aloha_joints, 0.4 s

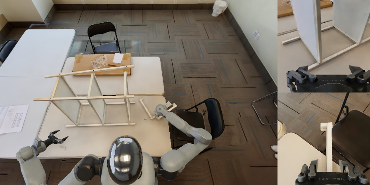R joints -13 40 -41 100 127 13 84, 540 -336 78, 38 -35 -86, -80 -59 -11, 51. L joints 117 -46 -91 -86 -27 12 75, 298 576 150, 69 -42 -59, -51 -86 2, 102. Camera -97 -46 1387, 55 -1 -84, -1 -100 1
[2.049, -0.799, -1.590, -1.494, -0.466, 0.205, 1.309, 1.00, -0.219, 0.693, -0.718, 1.737, 2.218, 0.224, 1.463, 0.50]

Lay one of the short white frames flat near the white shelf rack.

[2.049, -0.799, -1.590, -1.494, -0.466, 0.205, 1.309, 1.00, -0.223, 0.708, -0.797, 1.646, 2.225, 0.231, 1.353, 0.49]
